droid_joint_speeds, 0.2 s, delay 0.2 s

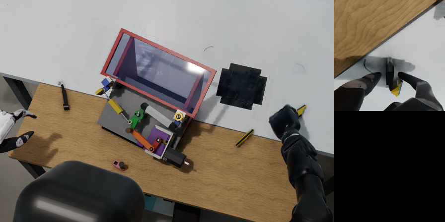R joints -65 -43 93 43 -39 -5 -10, 607 -317 10, 40 -29 -87, 61 79 2, 25, tips 1 90 168, 1 137 181, -12 97 120, -32 101 120, -51 103 119. L joints 5 31 45 -43 16 4 -48, 313 324 216, 53 -51 -68, 82 8 57, 34, tips -13 107 156, -14 163 161, 5 116 106, 20 117 104, 41 119 105. Camera -16 -147 1315, 39 13 -91, 31 -95 0

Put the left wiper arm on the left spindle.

[0.00, 0.01, 0.00, 0.01, 0.00, 0.00, 0.01, 0.67, 0.000, 0.000, 0.000, 0.000, 0.000, 0.000, 0.000, 0.000, 0.000, 0.000, 0.000, 0.000, 0.000, 0.000, 0.000, 0.00, 0.00, 0.00, 0.00, 0.00, 0.00, 0.00, 0.56, 0.000, 0.000, 0.000, 0.000, 0.000, 0.000, 0.000, 0.000, 0.000, 0.000, 0.000, 0.000, 0.000, 0.000, 0.000]
